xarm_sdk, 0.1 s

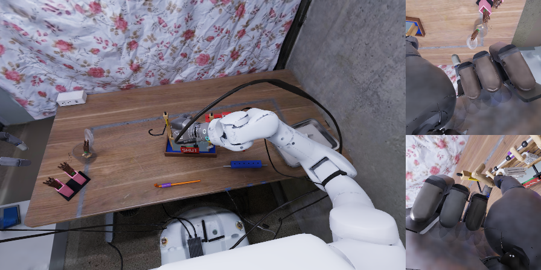R 487 13 262, 76 -16 -63, -26 -96 -6, 6, tips -40 -147 231, -41 -165 236, -20 -140 138, -1 -141 133, 16 -150 128. L 360 444 424, -8 -37 -93, 81 52 -27, 60, tips -91 129 214, -93 203 219, -43 153 124, -25 150 119, -9 162 112. Camera 41 38 878, 56 -10 -83, -18 -98 0
right.set_servo_cartesian([487.5, 13.3, 262.2, -174.2, -50.6, -19.6])
right.set_gripper_position(58)
right.move_thumb(-40.0, -147.4, 231.4)
right.move_index(-40.9, -164.8, 235.6)
right.move_middle(-19.6, -139.9, 138.0)
right.move_ring(-0.9, -141.4, 132.7)
right.move_little(15.9, -149.6, 128.3)
left.set_servo_cartesian([360.5, 443.9, 424.2, -163.5, 14.8, 126.9])
left.set_gripper_position(539)
left.move_thumb(-91.2, 128.5, 213.9)
left.move_index(-93.3, 203.3, 218.6)
left.move_middle(-43.0, 152.8, 124.5)
left.move_ring(-25.1, 150.2, 118.7)
left.move_little(-8.7, 161.9, 111.6)

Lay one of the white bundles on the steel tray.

right.set_servo_cartesian([474.4, -20.3, 268.7, -169.0, -47.4, -28.0])
right.set_gripper_position(0)
right.move_thumb(-40.1, -147.1, 231.5)
right.move_index(-40.9, -164.7, 235.6)
right.move_ring(-0.8, -141.4, 132.8)
left.set_servo_cartesian([360.5, 443.9, 424.2, -163.5, 14.7, 126.9])
left.set_gripper_position(532)
left.move_thumb(-91.2, 128.4, 213.9)
left.move_index(-93.6, 203.8, 218.6)
